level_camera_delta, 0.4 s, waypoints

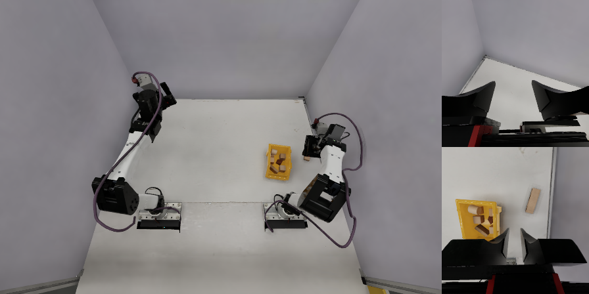R 438 832 429, 2 84 54, 100 3 -7, 28. L -274 626 610, -18 19 96, 94 -24 23, 92. Camera 967, 0 87 49, 100 0 0

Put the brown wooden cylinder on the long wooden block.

R400488467506437499500 L500500500
